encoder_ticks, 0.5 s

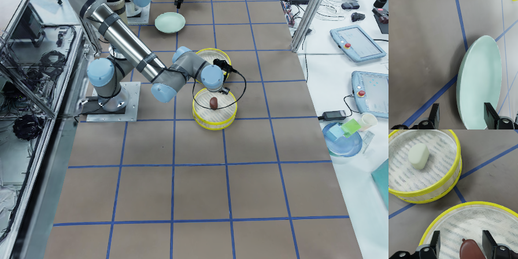R joints 56 -82 116 -112 -59 -97, 509 -396 137, 12 52 -85, 87 -46 -16, 54. L joints -46 -102 -128 -87 69 74, 313 359 57, -27 -73 -63, -22 -59 78, 55. Camera 403 -1102 1009, 0 48 -87, 100 -2 -1
2683,1113,3365,770,1371,944,54,1522,884,587,1061,2834,2884,55

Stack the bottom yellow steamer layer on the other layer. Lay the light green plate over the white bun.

2980,1092,3383,592,1080,1720,54,1522,884,587,1061,2834,2884,55
